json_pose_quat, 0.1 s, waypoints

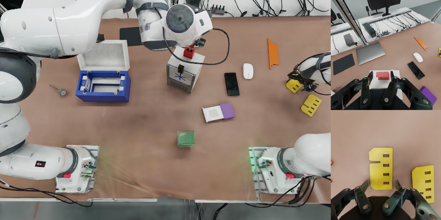R 430 -728 12, -2 -1 -100, -76 -65 2, 85. L 521 -72 312, 52 -21 -83, -41 -91 -3, 56. Camera -16 32 933, 31 2 -95, 0 -100 -2
{"right": {"position": [0.430, -0.728, 0.012], "rotation": [0.007, 0.907, -0.421, -0.007], "gripper": 0.085}, "left": {"position": [0.521, -0.072, 0.312], "rotation": [0.048, 0.935, -0.203, 0.287], "gripper": 0.056}}

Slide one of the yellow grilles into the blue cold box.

{"right": {"position": [0.435, -0.728, 0.006], "rotation": [0.004, 0.909, -0.417, -0.002]}, "left": {"position": [0.520, -0.072, 0.313], "rotation": [0.049, 0.936, -0.199, 0.286]}}
